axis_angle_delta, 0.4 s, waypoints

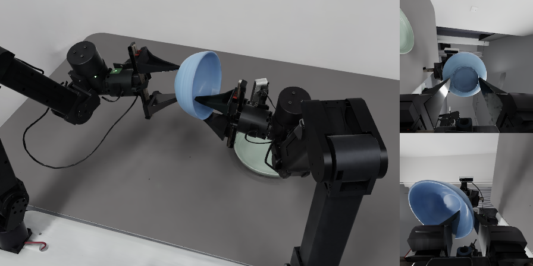R 266 -23 235, 5 99 10, 0 10 -100, 27. L 277 28 276, 9 -98 16, 4 16 99, 62. Camera -414 -226 803, 71 21 -67, 29 -96 0

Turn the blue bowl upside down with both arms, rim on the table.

right position: 0.4 -3.0 -0.9; rotation: -0.33 0.57 -0.75 3.2; gripper: 2.8
left position: 0.6 2.5 -0.2; rotation: 0.89 -0.24 0.39 3.6; gripper: 4.9
